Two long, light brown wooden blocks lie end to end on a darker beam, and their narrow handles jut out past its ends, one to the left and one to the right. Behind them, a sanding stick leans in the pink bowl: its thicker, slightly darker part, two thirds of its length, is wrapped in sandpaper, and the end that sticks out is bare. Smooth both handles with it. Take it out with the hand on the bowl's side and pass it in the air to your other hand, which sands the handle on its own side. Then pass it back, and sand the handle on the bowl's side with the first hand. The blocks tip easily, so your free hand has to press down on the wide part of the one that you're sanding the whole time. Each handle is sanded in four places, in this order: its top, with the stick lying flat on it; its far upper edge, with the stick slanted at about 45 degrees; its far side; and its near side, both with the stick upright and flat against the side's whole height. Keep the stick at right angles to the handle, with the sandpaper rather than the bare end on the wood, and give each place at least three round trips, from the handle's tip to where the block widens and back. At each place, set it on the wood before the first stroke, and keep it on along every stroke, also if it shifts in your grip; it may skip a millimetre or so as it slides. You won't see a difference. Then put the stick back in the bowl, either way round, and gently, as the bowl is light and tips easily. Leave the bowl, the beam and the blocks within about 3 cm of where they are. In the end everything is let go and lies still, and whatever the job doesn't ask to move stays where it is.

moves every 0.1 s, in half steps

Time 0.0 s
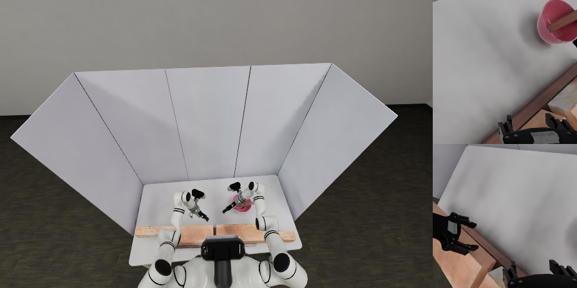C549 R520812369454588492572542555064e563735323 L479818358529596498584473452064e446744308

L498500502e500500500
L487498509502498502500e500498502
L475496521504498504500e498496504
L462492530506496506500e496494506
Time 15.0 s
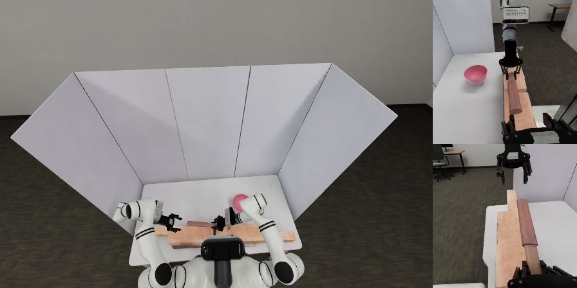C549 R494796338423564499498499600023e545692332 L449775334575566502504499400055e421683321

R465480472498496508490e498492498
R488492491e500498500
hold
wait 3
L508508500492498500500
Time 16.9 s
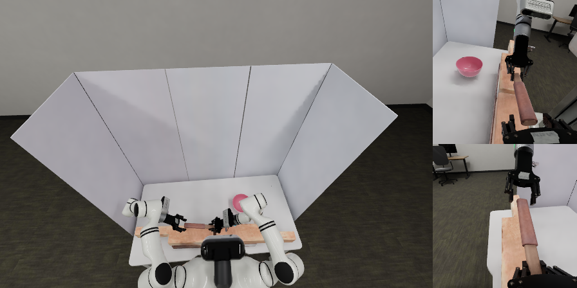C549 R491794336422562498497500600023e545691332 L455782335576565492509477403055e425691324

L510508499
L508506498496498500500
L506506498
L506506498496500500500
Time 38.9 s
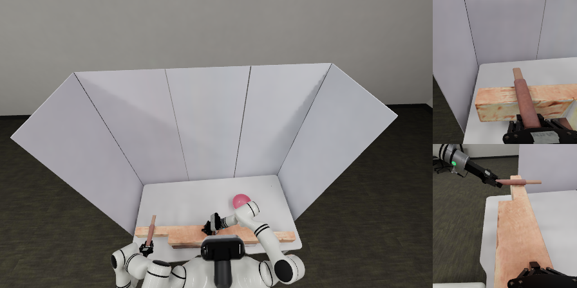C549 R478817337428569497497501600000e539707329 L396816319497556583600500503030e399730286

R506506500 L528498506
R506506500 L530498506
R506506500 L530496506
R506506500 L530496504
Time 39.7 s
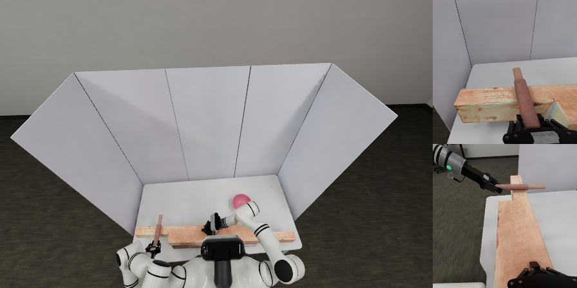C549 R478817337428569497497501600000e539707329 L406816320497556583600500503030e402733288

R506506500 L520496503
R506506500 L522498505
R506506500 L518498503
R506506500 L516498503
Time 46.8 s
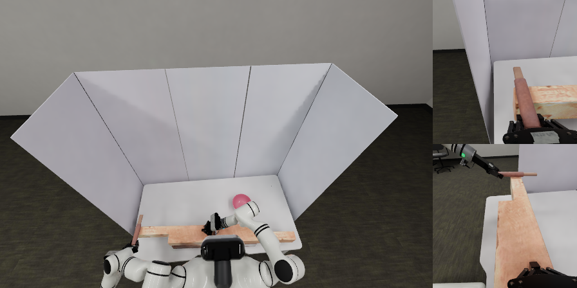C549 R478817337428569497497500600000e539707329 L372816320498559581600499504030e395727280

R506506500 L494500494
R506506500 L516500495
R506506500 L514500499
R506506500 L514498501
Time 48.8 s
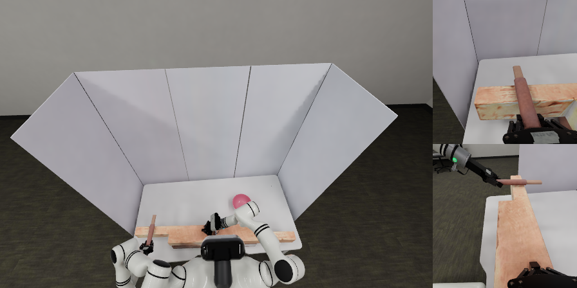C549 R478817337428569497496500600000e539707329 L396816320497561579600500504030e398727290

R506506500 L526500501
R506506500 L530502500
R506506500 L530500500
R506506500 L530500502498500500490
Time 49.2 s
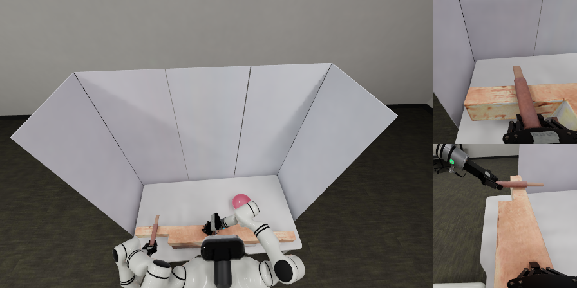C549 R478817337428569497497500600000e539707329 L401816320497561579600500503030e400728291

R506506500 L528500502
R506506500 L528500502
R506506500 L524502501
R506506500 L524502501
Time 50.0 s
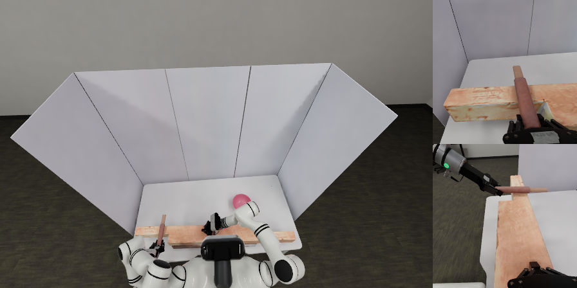C549 R478817337428569497497500600000e539707329 L413816321497561579600501503030e403731293

R506506500 L530502500
R506506500 L530502500
R506506500 L524500499
R506506500 L500502498
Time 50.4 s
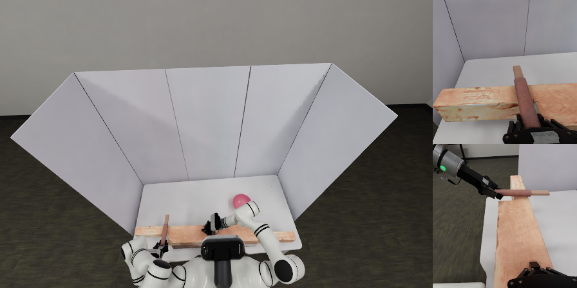C549 R478817337428569497497500600000e539707329 L418816321497561579600500503030e405733294

R506506500 L478504499498500500490
R506506500 L478502497
R506506500 L476502497
R506506500 L472502498
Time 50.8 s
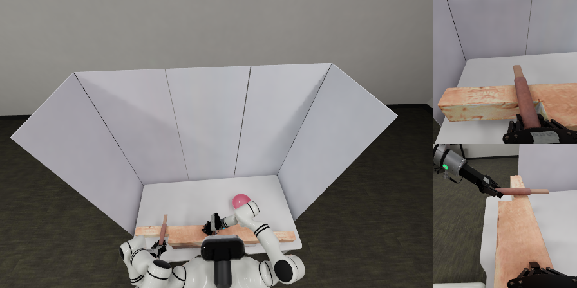C549 R478817337428569497497500600000e539707329 L414816321498562579600500503030e404731294

R506506500 L466500496
R506506500 L466500496
R506506500 L466500496
R506506500 L466500496
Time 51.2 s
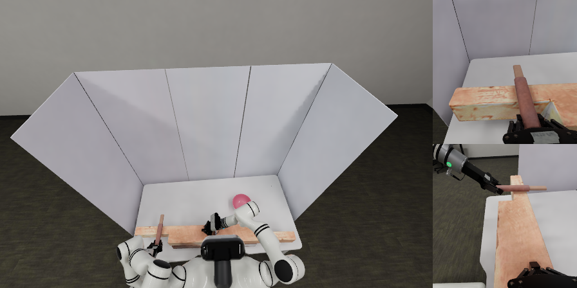C549 R478817337428569497497500600000e539707329 L408816321497562579600500503030e402729293

R506506500 L466500496
R506506500 L472500496
R506506500 L472500496
R506506500 L470502496498500500490
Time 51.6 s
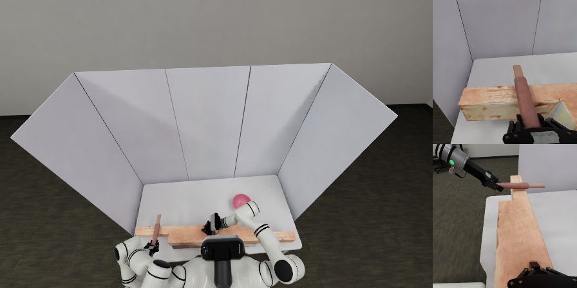C549 R478817337428569497497500600000e539707329 L403816321498562579600500503030e400728292

R506506500 L466502496
R506506500 L466500496
R506506500 L466500494
R506506500 L466500494
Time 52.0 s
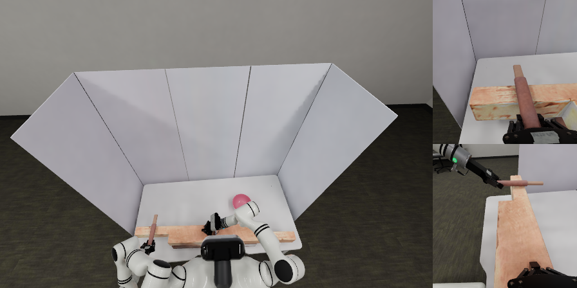C549 R478817337428569497497500600000e539707329 L397816320498562578600500503030e399726291

R506506500 L466500494
R506506500 L472500494
R506506500 L472500494496500502490
R506506500 L468502494
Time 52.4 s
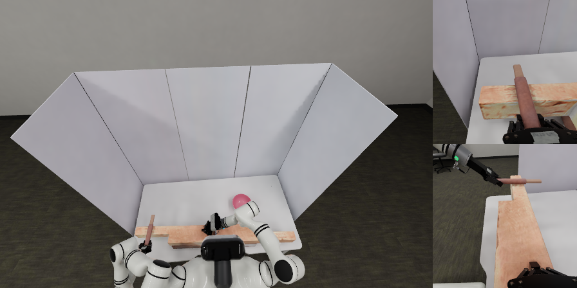C549 R478817337428569497497500600000e539707329 L393816320498563578600500503030e398725290

R506506500 L464500498
R506506500 L466500496
R506506500 L466500494
R506506500 L466500494
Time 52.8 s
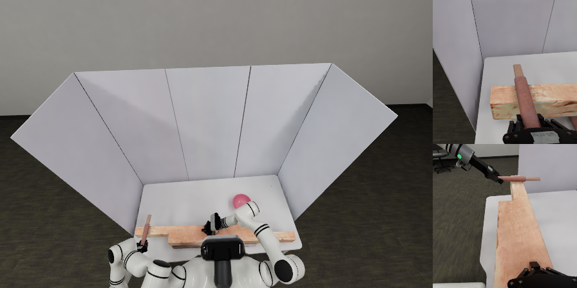C549 R478817337428569497497500600000e539707329 L386816320498563578600500503030e396724289

R506506500 L466500494
R506506500 L472500494
R506506500 L472502492
R506506500 L468502494
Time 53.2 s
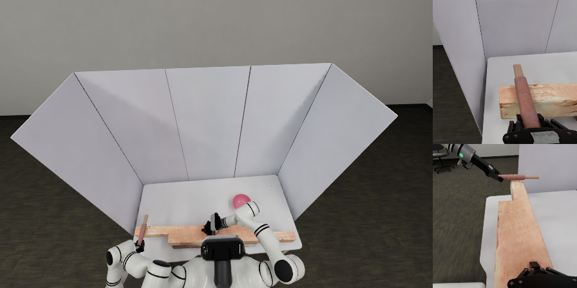C549 R478817337428569497497500600000e539707329 L381816320498563578600500503030e395724287

R506506500 L464500494
R506506500 L466500492
R506506500 L466500492
R506506500 L466500494496500500490
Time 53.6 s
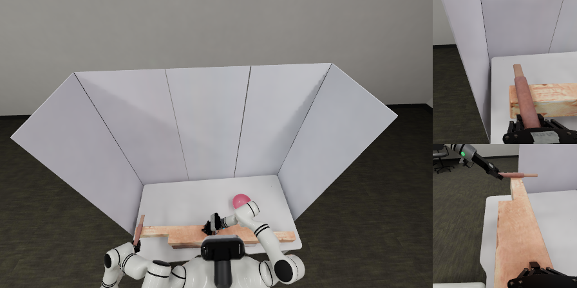C549 R478817337428569497497500600000e539707329 L375816320498563578600500503030e395724285

R506506500 L466500494
R506506500 L470500494
R506506498 L496502492
R506506500 L516502495
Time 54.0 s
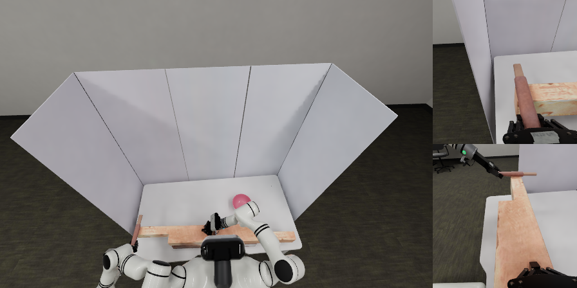C549 R478817337428569497496500600000e539707329 L372816319498564577600500503030e394724284

R506506500 L526500497496500500490
R506506500 L528498502
R506506500 L526498501
R506506500 L524498501
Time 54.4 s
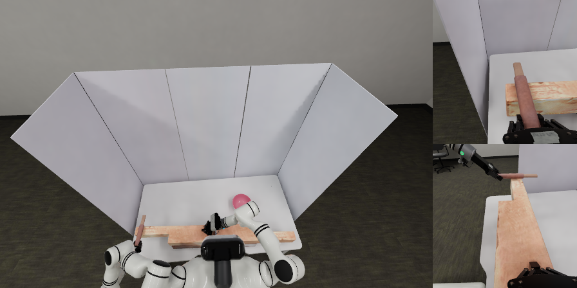C549 R478817337428569497497500600000e539707329 L378816319498565576600500503030e395722287

R506506498 L526498501
R506506500 L522498501498498500490
R506506500 L522500501
R506506500 L522498503
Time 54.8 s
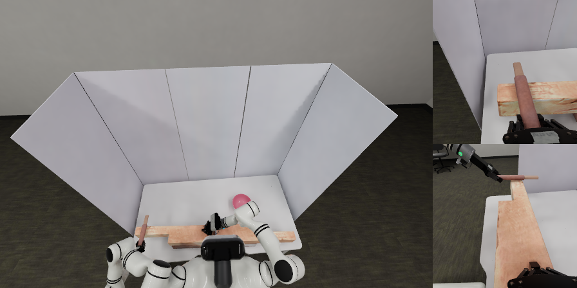C549 R478817337428569497497500600000e539707329 L383816319497566575600500504030e396722290

R506506500 L526500501
R506506500 L528500502
R506506500 L530500502
R506506500 L528500502
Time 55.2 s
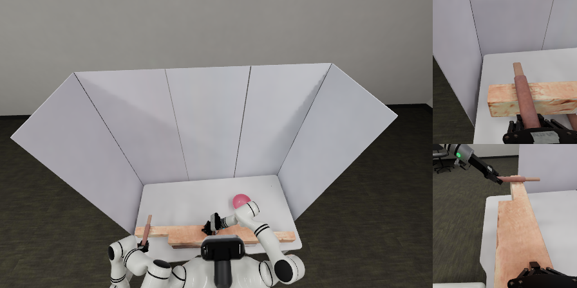C549 R478817337428569497497500600000e539707329 L389816319497566575600500504030e397722292

R506506500 L530500502
R506506500 L528500502
R506506500 L520500501
R506506500 L518500499
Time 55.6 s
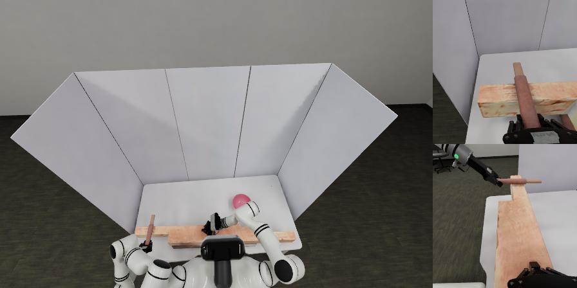C549 R478817337428569497497500600000e539707329 L394816320497566575600500504030e398723293

R506506500 L524500499
R506506500 L530502502
R506506500 L530502502
R506506500 L528500502
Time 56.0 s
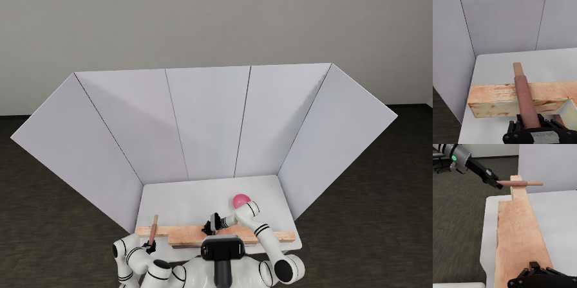C549 R478817337428569497497500600000e539707329 L399816320497566575600500504030e399724294

R506506498 L528500502
R506506500 L530500502
R506506500 L530500500498500500490
R506506500 L520500499
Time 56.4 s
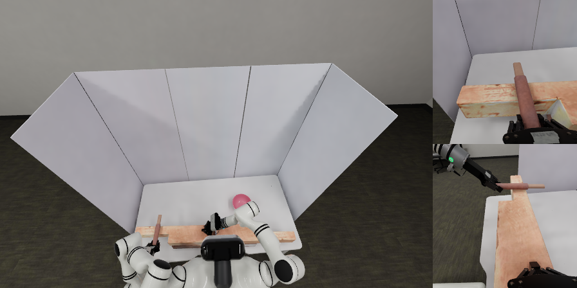C549 R478817337428569497497500600000e539707329 L405816320497566575600500504030e401725296

R506506500 L518500501
R506506498 L524500501
R506506500 L530502502
R506506500 L530502500
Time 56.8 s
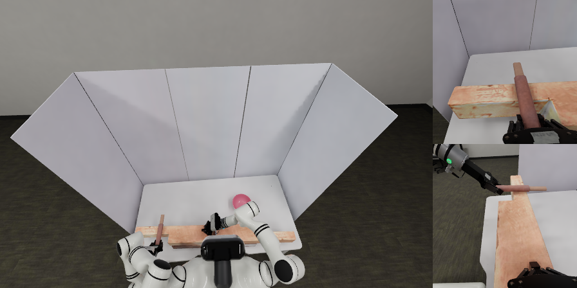C549 R478817337428569497497500600000e539707329 L410816320497566575600501504030e402727297

R506506500 L530500500
R506506500 L530500500
R506506500 L530500500
R506506500 L530502500
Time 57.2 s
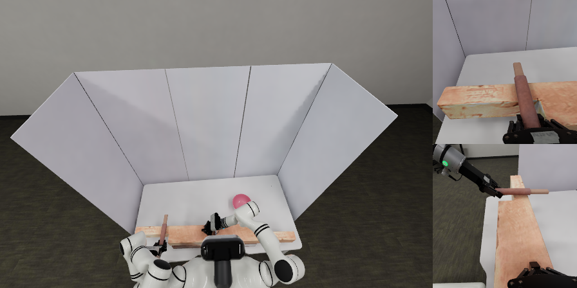C549 R478817337428569497497500600000e539707329 L416816321497566575600501504030e404729297

R506506500 L520502501
R506506500 L496502500
R506506500 L476502499498500500490
R506506500 L478502497
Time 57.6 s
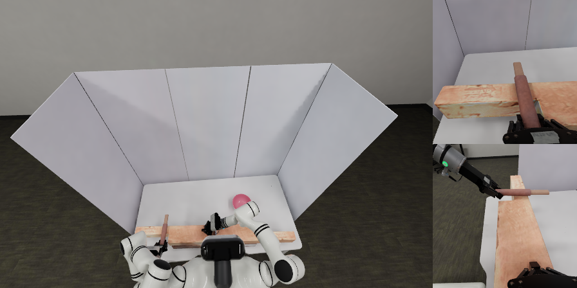C549 R478817337428569497497500600000e539707329 L416816321497567575600500504030e404729298

R506506500 L476502499
R506506500 L472502498
R506506498 L466500496
R506506500 L466500496
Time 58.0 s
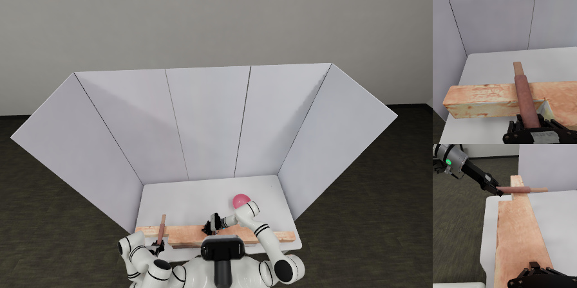C549 R478817337428569497496500600000e539707329 L411816321497567574600500504030e403727297

R506506500 L466500496
R506506500 L466500496
R506506500 L466500496
R506506498 L472500496
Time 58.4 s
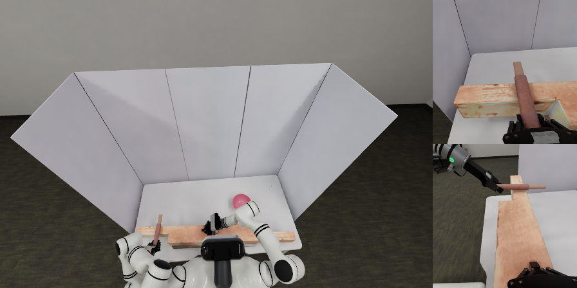C549 R478817337428569497497500600000e539707329 L405816321497567574600500504030e401725296

R506506500 L472500496
R506506500 L470500494
R506506498 L464500494
R506506500 L466500496
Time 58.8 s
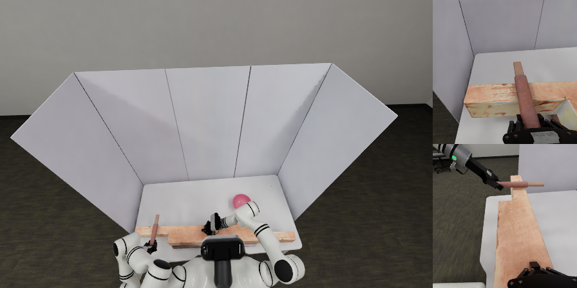C549 R478817337428569497497500600000e539707329 L400816320498567574600500504030e399723295

R506506500 L466500496498500500490
R506506500 L466500496
R506506500 L464500496
R506506498 L472500494
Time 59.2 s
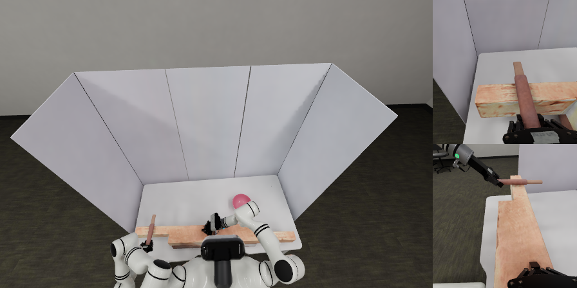C549 R478817337428569497497500600000e539707329 L394816320498567574600499503030e398722294

R506506500 L472500494
R506506500 L470502494496500502490
R506506498 L466500494
R506506498 L466500496
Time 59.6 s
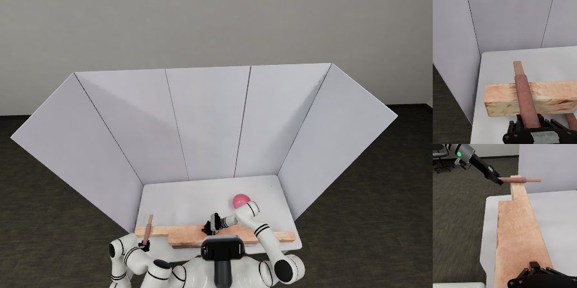C549 R478817337428569497496500600000e539707329 L389816320498568573600500503030e397721294

R506506500 L464500496
R506506500 L464500494
R506506500 L466500494
R506506498 L472500494
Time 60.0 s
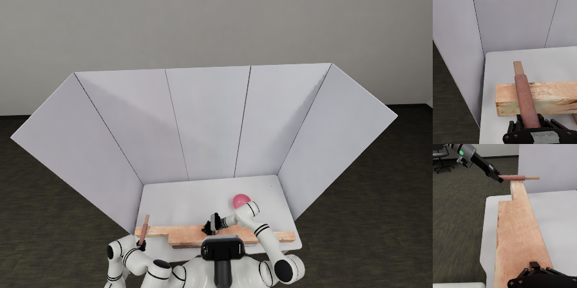C549 R478817337428569497497500600000e539707329 L383816320498568573600500503030e396720292

R506506498 L474500495
R506506500 L474500495
R506506500 L476500493
R506506498 L478502493
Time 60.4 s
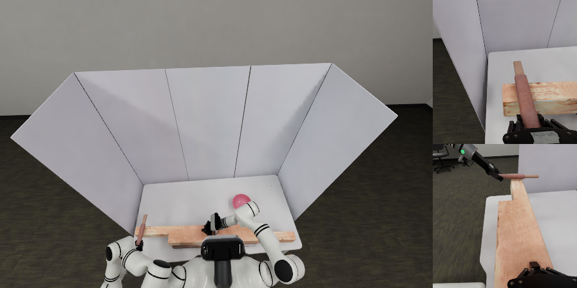C549 R478817337428569497497500600000e539707329 L379816320498568573600500503030e395720290

R506506498 L478502495
R506506500 L480500495
R506506500 L482500493
R506506500 L484500493
